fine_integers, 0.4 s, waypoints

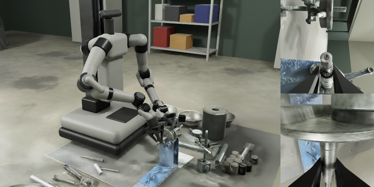R 486 -199 205, 41 -3 -91, 91 -10 41, 18. L 504 -4 206, 83 -55 -7, 6 -2 100, 19. Base. Camera 1064 -1358 947, -48 80 -34, 86 52 0
48554,-19873,20515,20852,18831,4161,1805,50402,-447,20577,14840,8074,7341,1910,0,0,0

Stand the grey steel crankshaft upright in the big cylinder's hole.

46052,-19536,24140,21336,19031,4134,24,48417,-159,24790,15302,8024,7335,0,-2,-25,-24
